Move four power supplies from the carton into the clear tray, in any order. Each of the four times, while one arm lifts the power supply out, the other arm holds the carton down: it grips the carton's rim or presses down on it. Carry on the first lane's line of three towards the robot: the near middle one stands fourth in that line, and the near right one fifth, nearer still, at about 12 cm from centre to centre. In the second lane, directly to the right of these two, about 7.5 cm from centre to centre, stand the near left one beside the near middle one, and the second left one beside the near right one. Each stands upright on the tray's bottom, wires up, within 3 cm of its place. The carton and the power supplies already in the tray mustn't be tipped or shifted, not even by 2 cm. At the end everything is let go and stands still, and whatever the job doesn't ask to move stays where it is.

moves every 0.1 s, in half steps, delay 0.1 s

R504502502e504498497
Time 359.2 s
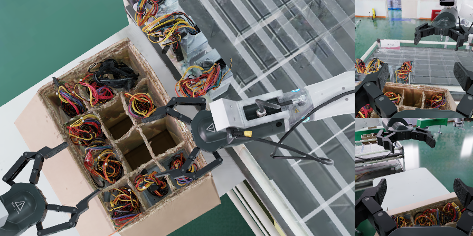C578 R485692277404512475475505597097e608685259 L464690271580511559559495420097e396681162

R515506511499504497500e513492491
R532512522498510495500e528482482
R548518534500514491500e543470474
R562524538501516487500e552456469
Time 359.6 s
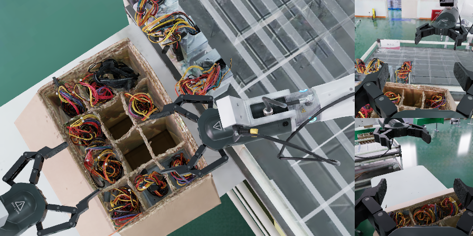C578 R490695280403515480481506598097e613681256 L464690271580511559559495420097e396681162

R575526546501520485500e557442463
R585528549502520481500e560428462
R592526550505520476500e556410465
R595524551506520472500e550392468
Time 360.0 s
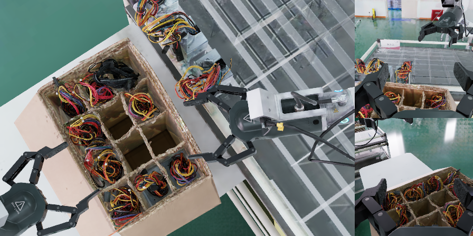C578 R506700290404527493495506600097e623667250 L464690271580511559559495420097e396681162

R593520546510516469500e538376476
R584516542509512467500e520366490
R569512537510504465500e499358506
R555508537511500463500e479358517
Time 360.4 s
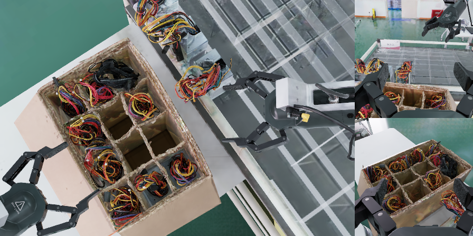C578 R523704298412547503504500600097e627643248 L464690271580511559559495420097e396681162

R532510531511494463500e456362532
R509516522511488463500e435370545
R486524511508482464500e414382557
R463534498505478467500e394402565
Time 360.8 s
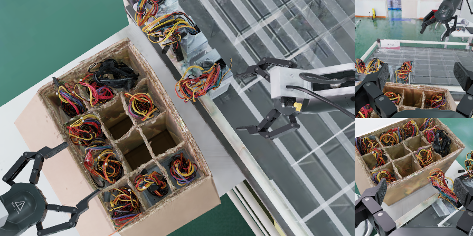C578 R526707303426567502496493600097e616619256 L464690271580511559559495420097e396681162

R445544485503474470500e380422572
R430554469499470473500e371446572
R422564454498468477500e368468570
R420572440496466480500e366488563
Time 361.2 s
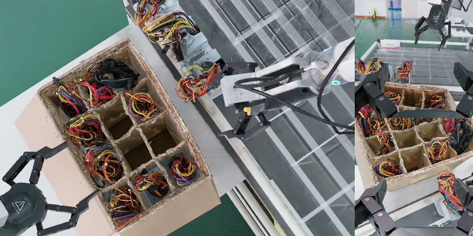C578 R515716299439579491478494597097e596607267 L464690271580511559559495420097e396681162

R422574426492468485500e372502557
R427572419490470489500e381514546
R435566421492474489500e394522537
R444556425493478492500e410524526
